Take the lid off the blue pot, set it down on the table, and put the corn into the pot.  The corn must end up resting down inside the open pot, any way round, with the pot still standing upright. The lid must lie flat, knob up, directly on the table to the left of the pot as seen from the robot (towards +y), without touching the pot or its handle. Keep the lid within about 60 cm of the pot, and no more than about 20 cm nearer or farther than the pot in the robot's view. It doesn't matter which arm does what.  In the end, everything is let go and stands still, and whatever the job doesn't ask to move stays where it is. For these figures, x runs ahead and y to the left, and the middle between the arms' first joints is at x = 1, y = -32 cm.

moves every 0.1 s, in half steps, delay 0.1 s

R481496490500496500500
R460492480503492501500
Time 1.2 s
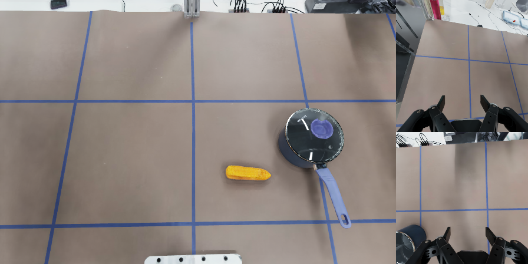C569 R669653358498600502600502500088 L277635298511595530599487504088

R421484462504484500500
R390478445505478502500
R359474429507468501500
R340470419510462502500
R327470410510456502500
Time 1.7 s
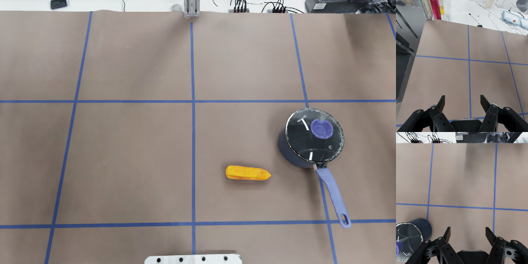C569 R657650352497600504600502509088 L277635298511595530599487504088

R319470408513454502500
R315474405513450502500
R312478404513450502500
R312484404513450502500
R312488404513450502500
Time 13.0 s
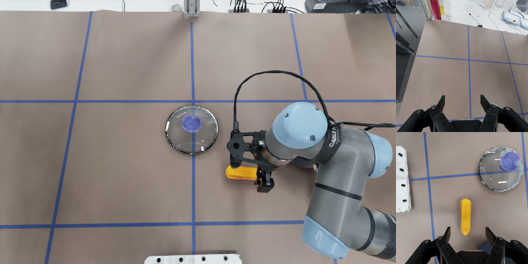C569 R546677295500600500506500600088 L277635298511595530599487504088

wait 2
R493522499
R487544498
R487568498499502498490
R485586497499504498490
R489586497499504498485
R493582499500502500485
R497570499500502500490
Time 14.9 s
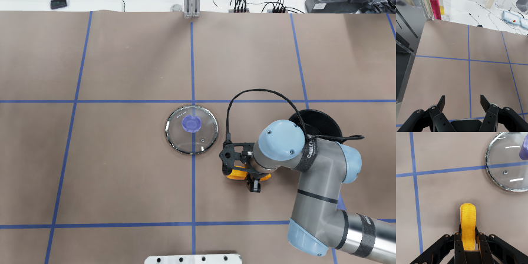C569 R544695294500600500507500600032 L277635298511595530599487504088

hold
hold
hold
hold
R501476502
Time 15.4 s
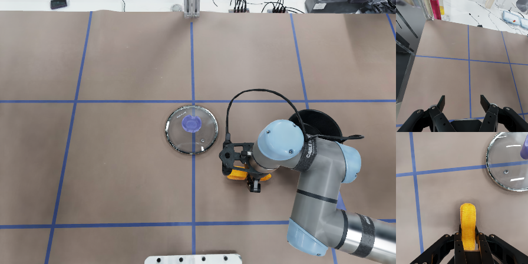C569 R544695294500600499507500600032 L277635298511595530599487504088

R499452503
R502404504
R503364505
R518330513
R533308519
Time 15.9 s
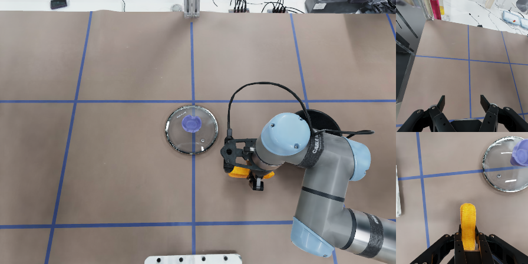C569 R544688294501600499507501600032 L277635298511595530599487504088

R574332543
R611364562
R645416580
R670456592
R678486599
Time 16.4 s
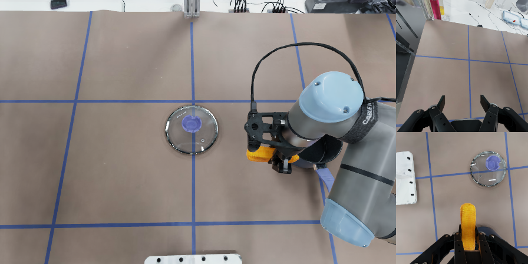C569 R556663301500600499507501600032 L277635298511595530599487504088

R679502601
R663508591
R646512581
R617510563
R591508549
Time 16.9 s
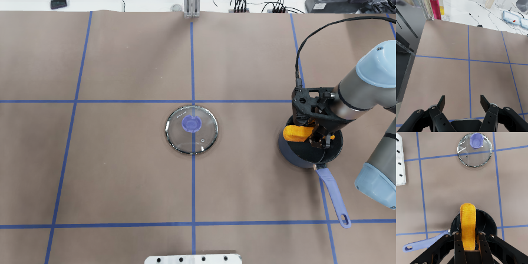C569 R581662315500600499507501600032 L277635298511595530599487504088

R560506532
R535504520
R520502512
R510502506
R506500503
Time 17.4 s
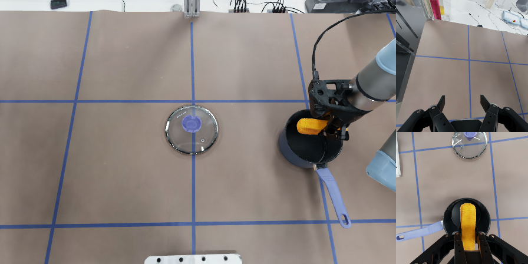C569 R590663320500600499507501600032 L277635298511595530599487504088

hold
hold
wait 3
R499522498
R501546497
R501582497
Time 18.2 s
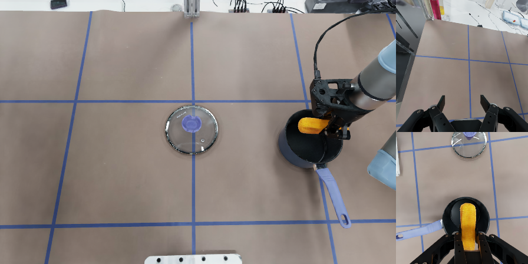C569 R591664321500600500507500600032 L277635298511595530599487504088

R501610497
R501622497
R501626497
R501610497
R501594497
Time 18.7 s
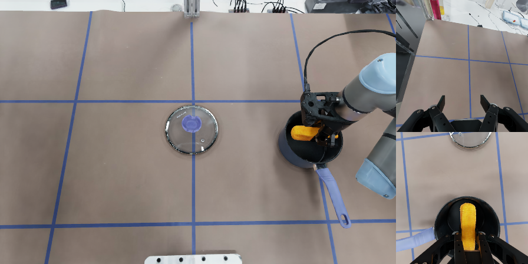C569 R591679320500600500507500600032 L277635298511595530599487504088

R501576497
R499562498
R499552498
R497546499
R497534499
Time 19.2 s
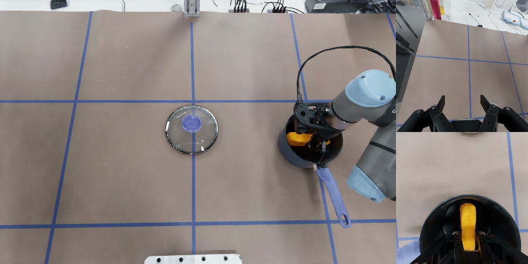C569 R591690320500600500507500600032 L277635298511595530599487504088

R497522499
R497512499
R499506498
hold
hold
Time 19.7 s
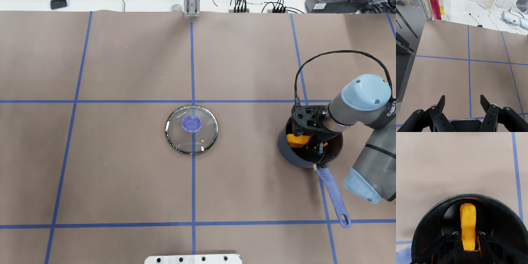C569 R591693320500600500507500600032 L277635298511595530599487504088

hold
R499500498500500500520
R500500500500500500520
R500498500500500500520
R500498500500500500520
R500476500500500500515
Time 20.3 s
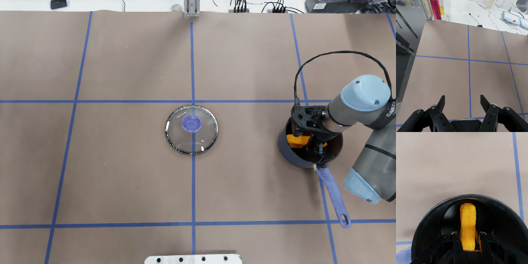C569 R591694320500600500507500600044 L277635298511595530599487504088

R500452500
R500408500
R501372502
R501346502500500500517
R501330502500500500517
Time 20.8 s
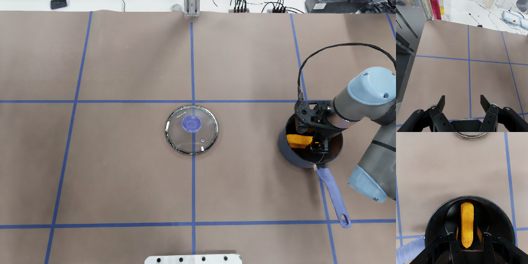C569 R591684320500600500507500600052 L277635298511595530599487504088

R502338499500500500536
R502352499500500500536
R500382500501500502522
R500408500501500502519
R500440500501500502505
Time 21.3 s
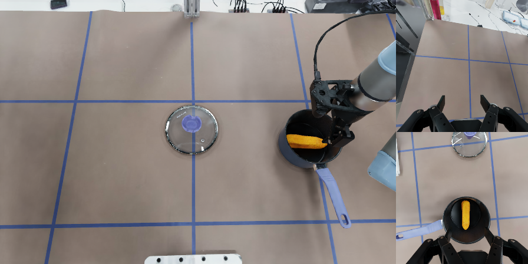C569 R591662320500600500507500600085 L277635298511595530599487504088

R500462500
R500478500
R500488500
R500494500
R498496501
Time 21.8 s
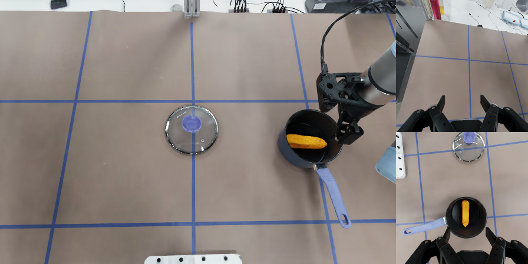C569 R591656320500600500507500600088 L277635298511595530599487504088

hold
hold
hold
hold
hold
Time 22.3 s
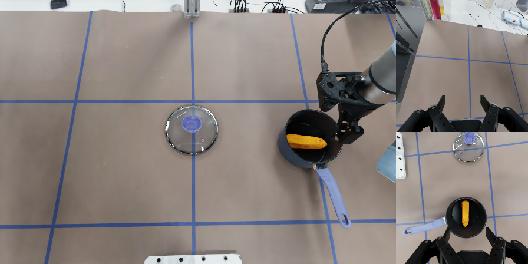C569 R591656320500600500507500600088 L277635298511595530599487504088

hold
hold
hold
hold
hold
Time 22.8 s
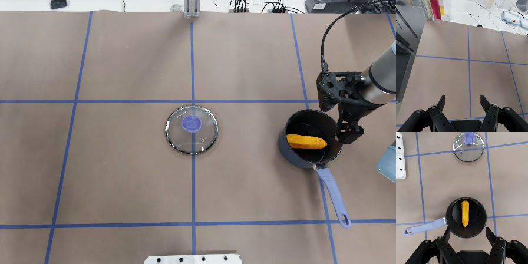C569 R591656320500600500507500600088 L277635298511595530599487504088

hold
hold
hold
hold
hold
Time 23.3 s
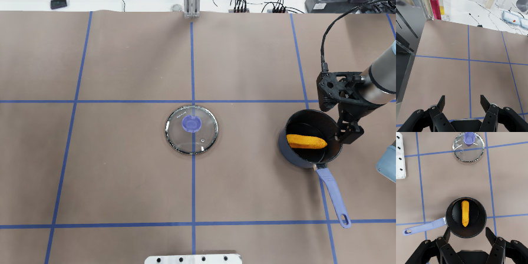C569 R591656320500600500507500600088 L277635298511595530599487504088

done
